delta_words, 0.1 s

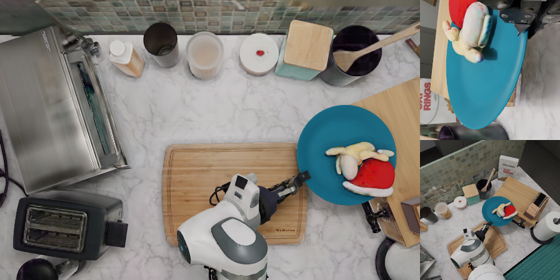R 233 900 -49, 75 55 36, -48 83 -27, 4. Camera 1070, -1 100 5, 100 1 0

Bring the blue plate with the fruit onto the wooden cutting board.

R left 40 up 7 near 28 tipaway 1 ccw 1 close 4
